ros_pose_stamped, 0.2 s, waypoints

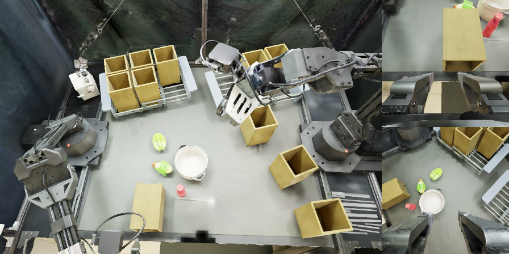R -55 -45 355, 25 46 -85, 87 -49 -1, 34. L -347 209 100, 66 -1 -75, 0 -100 1, 40. Camera -380 9 831, 49 4 -87, 4 -100 -3
right_pose: {position: {x: -0.0548, y: -0.0454, z: 0.3546}, orientation: {x: -0.829, y: -0.487, z: -0.235, w: 0.141}}
right_gripper: {position: 0.0343}
left_pose: {position: {x: -0.3469, y: 0.2086, z: 0.1000}, orientation: {x: 0.935, y: 0.003, z: 0.353, w: 0.004}}
left_gripper: {position: 0.0396}

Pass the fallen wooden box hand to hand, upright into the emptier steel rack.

right_pose: {position: {x: -0.0548, y: -0.0452, z: 0.3543}, orientation: {x: -0.830, y: -0.486, z: -0.235, w: 0.141}}
right_gripper: {position: 0.0344}
left_pose: {position: {x: -0.3408, y: 0.2085, z: 0.0647}, orientation: {x: 0.934, y: 0.007, z: 0.357, w: 0.003}}
left_gripper: {position: 0.0395}
